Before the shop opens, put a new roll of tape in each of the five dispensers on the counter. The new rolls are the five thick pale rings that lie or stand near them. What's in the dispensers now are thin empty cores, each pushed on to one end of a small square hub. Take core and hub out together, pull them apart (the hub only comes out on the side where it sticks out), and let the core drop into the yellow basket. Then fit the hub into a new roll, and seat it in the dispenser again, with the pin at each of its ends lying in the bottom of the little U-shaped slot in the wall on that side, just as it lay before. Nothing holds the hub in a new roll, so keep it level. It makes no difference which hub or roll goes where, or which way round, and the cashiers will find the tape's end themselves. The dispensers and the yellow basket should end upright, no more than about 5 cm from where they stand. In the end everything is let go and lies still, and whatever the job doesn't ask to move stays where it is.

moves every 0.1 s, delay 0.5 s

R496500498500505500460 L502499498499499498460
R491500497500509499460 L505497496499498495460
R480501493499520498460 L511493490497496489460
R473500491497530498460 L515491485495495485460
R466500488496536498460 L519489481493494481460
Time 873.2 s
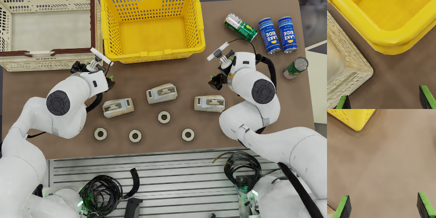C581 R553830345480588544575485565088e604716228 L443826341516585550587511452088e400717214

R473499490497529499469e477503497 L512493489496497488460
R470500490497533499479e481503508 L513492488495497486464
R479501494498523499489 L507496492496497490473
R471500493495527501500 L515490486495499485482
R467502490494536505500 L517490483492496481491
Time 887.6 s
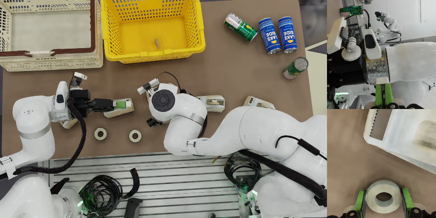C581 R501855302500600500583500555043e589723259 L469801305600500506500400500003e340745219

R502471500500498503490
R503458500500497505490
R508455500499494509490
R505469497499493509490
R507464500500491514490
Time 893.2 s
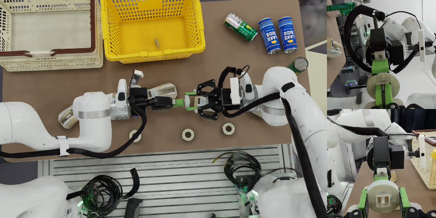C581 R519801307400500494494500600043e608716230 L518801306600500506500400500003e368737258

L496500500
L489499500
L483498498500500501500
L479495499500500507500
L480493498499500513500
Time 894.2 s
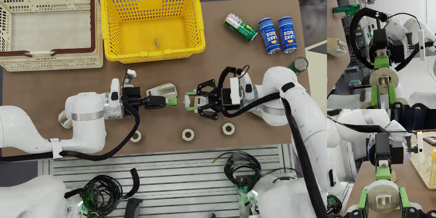C581 R519801308400500494494500600043e608716230 L510800307599509507509400501013e365735251

L500495500499500514500
L503494501498500520500
L504491500498500523500
L504493501498500520500
L504494502498499522500
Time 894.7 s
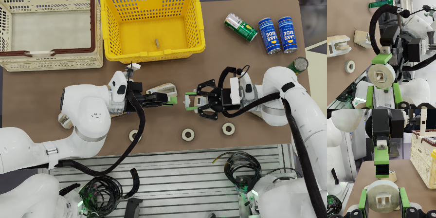C581 R519801308400500494494500600043e608716230 L510796306589545506545411502024e372725236

L504495501498499526500
L509491502499499532500
L511491505499499530500
L509495505498499529500
L510494504498499529500
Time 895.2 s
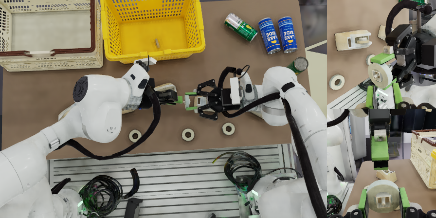C581 R519801308400500494494500600043e608716230 L512793306569572503572431504024e389718224

L511494504499500525500
L509496504500500521500
L504497503500499513500
L501496503500499507500
L499497502
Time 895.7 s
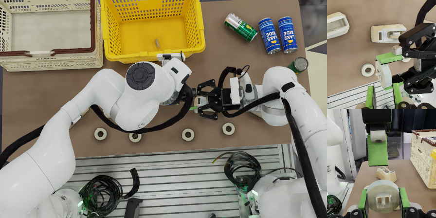C581 R519801308400500494494500600043e608716230 L517791306521598500597479506024e409718227

L497498502
L498499502
L499499502
hold
hold
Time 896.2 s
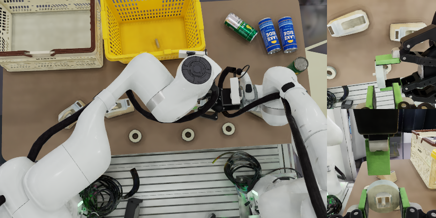C581 R519801308400500494494500600043e608716230 L520790306500600499600500506024e425722233

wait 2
L500502500
L500504500
L500509501
L500512501
L501514501
L501513500
L501509500
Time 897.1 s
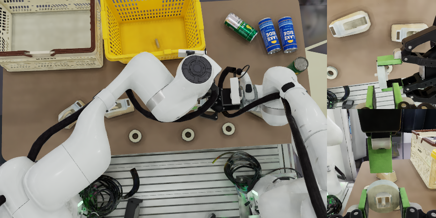C581 R519801308400500494494500600043e608716230 L520791307500600500600500506024e425722233

L501506500
L501503500500499500476
L501503500500499500476
L501502500500500500478
L500501500500500500488
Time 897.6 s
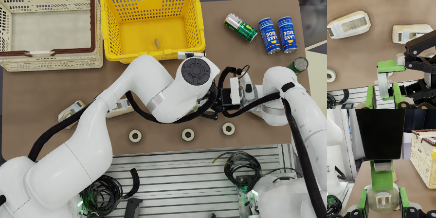C581 R519801308400500494494500600043e608716230 L520796307500600500600500506024e425722233

L500501500500500500489
L500501500500500500489
R501500501500500500516 L500501500500500500489
R501500501500500500516
R502500501500500500516
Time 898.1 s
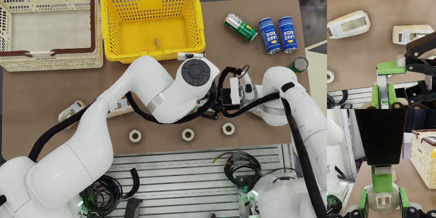C581 R519801307400500494494500600043e608716230 L520797307500600500600500507011e425722233

R501500500500500500510
R507500500
R513500500
R524500500 L499502502500503500490
R530500500 L497504503500506500490
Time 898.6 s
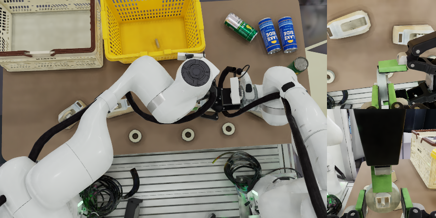C581 R519801308400500494494500600058e608716230 L520798307500600500600500507011e425722233

R538499501 L492514509500517500490
R542499501 L488523513500527500490
R535499500 L482533519500538500490
R525499499 L480536521500543499490
R510500499 L487524514500527499490
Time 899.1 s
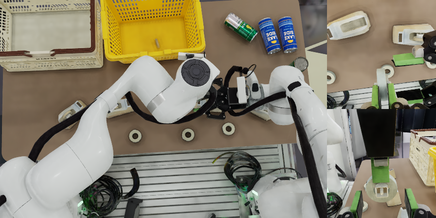C581 R527801309400501494494500600059e609716230 L519798308500600500600500503011e425722234

R503500500 L486525514499528499490
L485528515500540500490
L486526515500528500490
L488524515500525499490
L488522513500535499490
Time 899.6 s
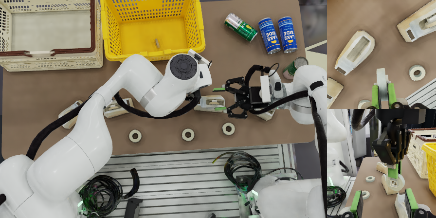C581 R543801309400500494494500600059e611716229 L511813316500600500585500447011e425723235

L486525514499527500490
L490519511499517499490
L500504502500509500490e497501505
hold
hold
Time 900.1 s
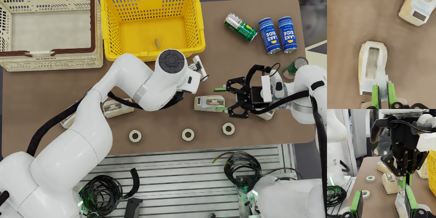C581 R543801309400500494494500600059e611716229 L504825323499600501536501407011e426724238

hold
hold
hold
hold
hold
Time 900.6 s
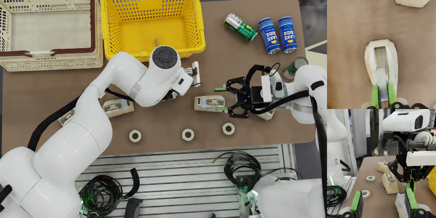C581 R543801309400500494494500600059e611716229 L501830326500600500522500402011e426725241

hold
hold
hold
L500502500
L501503500
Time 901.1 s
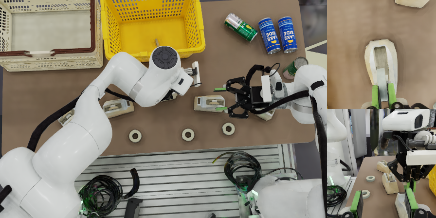C581 R543801309400501494494500600059e611716229 L501829326500600500522500402011e426724241

L501507501
L501511501
L501516501
L502517501
L502516501
L501516501
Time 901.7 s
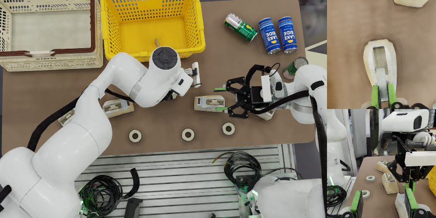C581 R543801309400500494494500600059e611716229 L501830325500600500522500402011e427725241

L501513501
L502510501
L501505501
L501503501
L501501501
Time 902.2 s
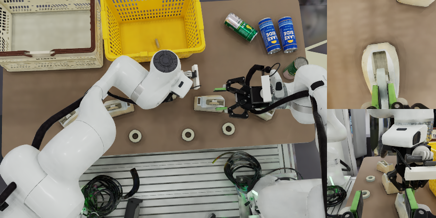C581 R543801309400500494494500600059e611716229 L501838325499600500522500402011e428726242

L501501501
L501501501
L501501501
hold
hold
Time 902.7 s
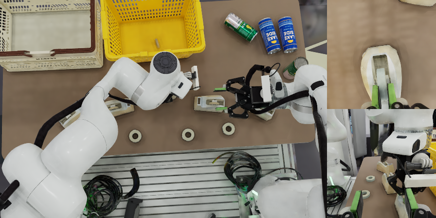C581 R543801309400500494494500600059e611716229 L501841325499600500522500402011e429726243

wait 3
R506500500495500500460 L500500500500500500514
R512500500489500500460 L500499500500500500512
R527500500477499499460 L500499500500500500512
R537499501467499498468
R548498503460499498478 L500497499
R552499502455499498488 L500494500
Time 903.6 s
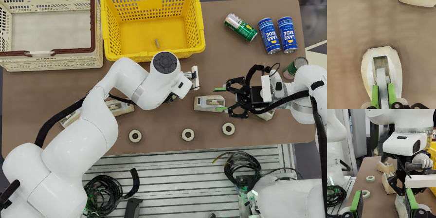C581 R543801310400501494494503600056e611716230 L502841326500600500522500402011e430727243

R554500502453499497500 L500486499
R554499502452499497500 L500481499
R550498501455499498500 L510481496500501500500
R548499502458499498500 L519485494500503500500
R535500501469498498500 L539494489500506500500
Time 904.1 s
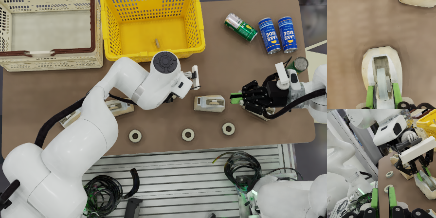C581 R563802311400500494495563577014e613716234 L502840326500600500522500402023e429726243

R525498501479498499500 L551499488500508501500
R511499499489499500500 L562503485500510501500
R506500499497500500500 L564502485500510501500
R501500498 L558500487500509500500
L554500489500509500500
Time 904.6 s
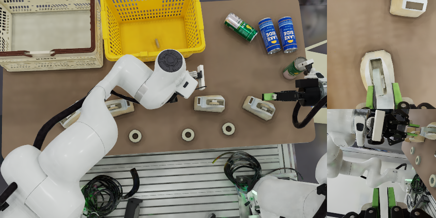C581 R587802312400500494499600510014e617717242 L510832323501600500517500401023e432728242

L539500492500506500500
L527500494500504501500
L510499499
L503499501
hold
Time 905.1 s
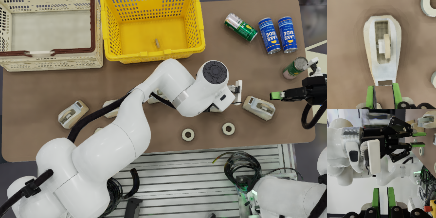C581 R590802312400499494499600500014e618718245 L541834315501600500498500400023e446736246

hold
hold
hold
L500501499
L501503498
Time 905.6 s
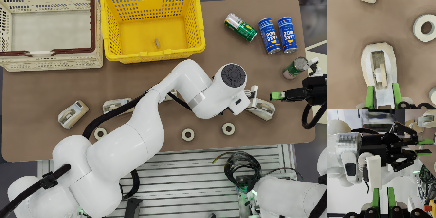C581 R590802312400499493499600500014e618718245 L548834314500600500495500400023e451742248

L501509498
L501513499
L501515500
L501514500
L501509500
L501506500
L501502500500501499476
L500502500500501500476
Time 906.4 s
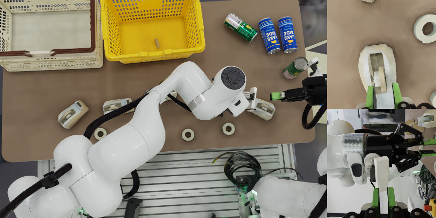C581 R590802312400499493499600500014e618718245 L548839313500600500495500400023e452742248

L500502500500500500479
L500500500500500500488
L500500500500500500493
L500500500500500500493
L500494500500500500493
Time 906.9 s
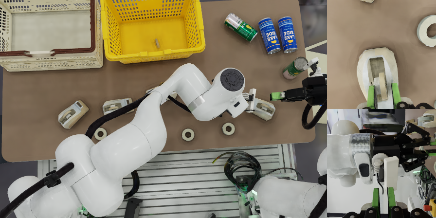C581 R590802312400499493499600500014e618718245 L548842313500600500494500400012e453743248

L500488500
L500471500
L499460500
R499500500 L496448499500507500493
L494445498500514500493
R488500499 L491444496500526500493
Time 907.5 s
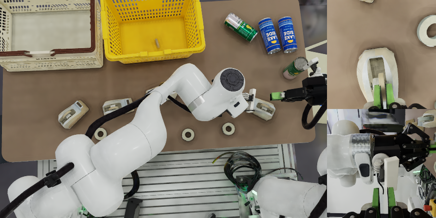C581 R590802312400499493499600500014e618718245 L549840313500600500494500400007e452742248

R478500499 L488446496500536501493
R457500499 L485458495499543501493
R446500499 L485467495499547500493
R436501497 L485483495500547500493
R435501498 L484492495500547500493
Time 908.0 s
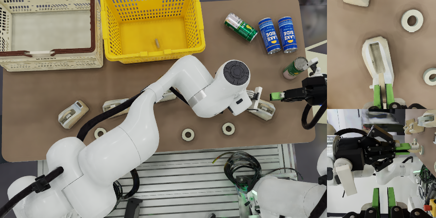C581 R589802311400499493499600500014e617718243 L547814312500600501471501404007e447737246

R443500499 L486500494500540500493
R452500499 L489501497500533499493
R472500501 L493501498500521500493
R484501501 L496500498500510500493
R496500502 L499500500500504500493
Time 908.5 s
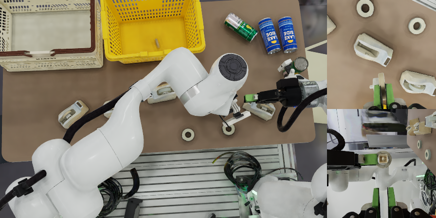C581 R562801309400499492499600500014e613716235 L539798310500600500408500460007e440732244

R498500500
hold
hold
hold
hold
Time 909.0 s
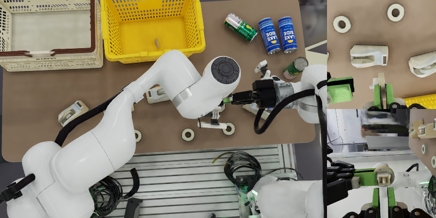C581 R548801309400499493499600500014e611716230 L536799309500600500400500493007e437729242

hold
hold
hold
hold
R498501501
R496502502
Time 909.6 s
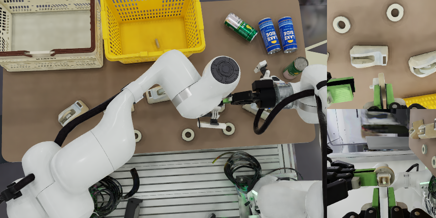C581 R547801309400499493499600500014e610716230 L536799309500600500400500494007e436729242

R492502502
R489502502
R486501501
R487501500
R491501500
R495500500
R497500500500500500487
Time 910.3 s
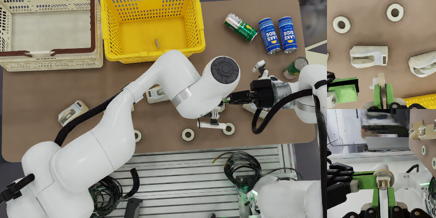C581 R545802309400499493499600500014e610716230 L536799309500600500400500494007e436729242

R497500500500500500487
R498500500500500500489
hold
hold
hold
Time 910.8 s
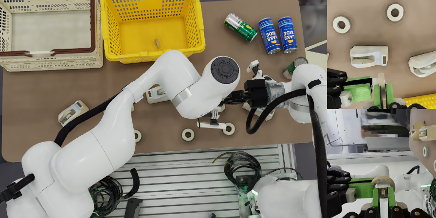C581 R541802309400499493499600500011e609716231 L536799309500600500400500494007e436729242

R503500500
R506500500
R516501500
R524501501
R536501502 L497497504499497500493
R541501502 L496493507499495500493
R538501502 L490484521497485500493
R531500501 L485479532495475499493
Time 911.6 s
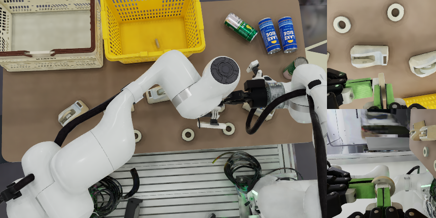C581 R542802309400499493499600500003e610716231 L537799309501600500400501494007e436729243

R515501499 L478485548493465497493
R507500499 L475494555492459496493
R502501499 L474501558492457495493
L475500558493456493493
L475499556495456492493
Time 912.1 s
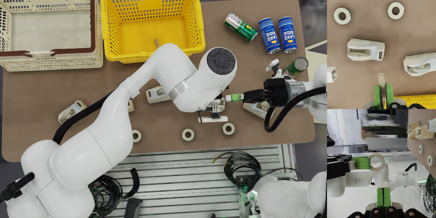C581 R560802311400499494499600500003e612716233 L532793317501600497404500471007e436731246

L475500557496456492493
L475501556498457492493
L476501557499458491493
L481500545501467493493
L485501534501475495493
